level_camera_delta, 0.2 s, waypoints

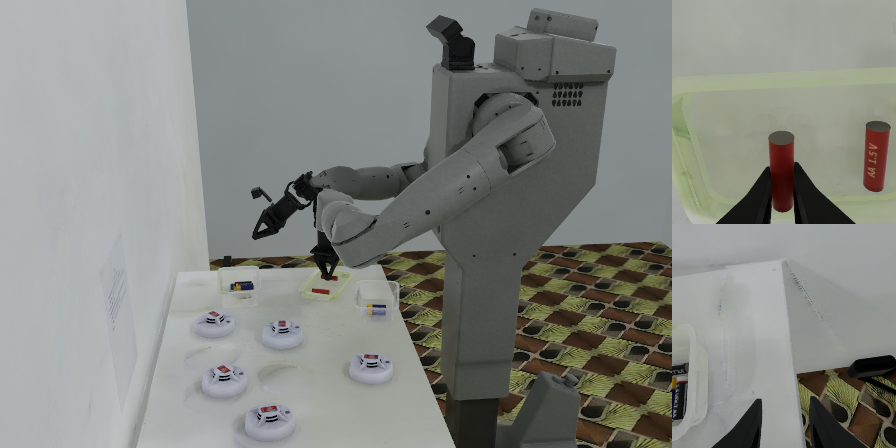R -234 768 2016, -74 68 -5, 2 9 100, 29. L -23 852 1906, 0 100 0, -34 0 -94, 13. Base. Camera 884, 0 34 94, 100 0 0

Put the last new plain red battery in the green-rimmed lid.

R500500500500500500502 L497502500500500501487 B500500500
